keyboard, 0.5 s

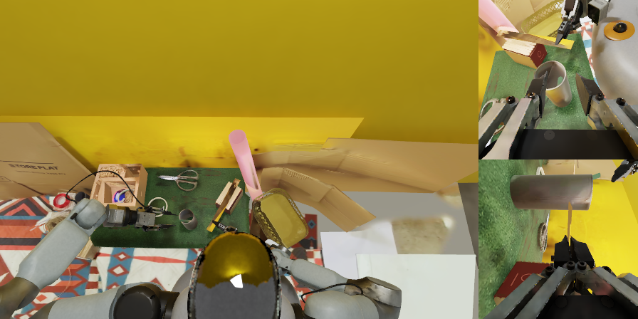R -90 1162 254, -84 11 53, -10 -99 5, 2. L -232 1084 244, 81 58 7, -8 22 -97, 35. Camera 1261, 1 91 42, 100 -1 0

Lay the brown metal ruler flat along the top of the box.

R> d11 f23 w8 z21 L> a1 f26 w2 k5 q12 l13 x15
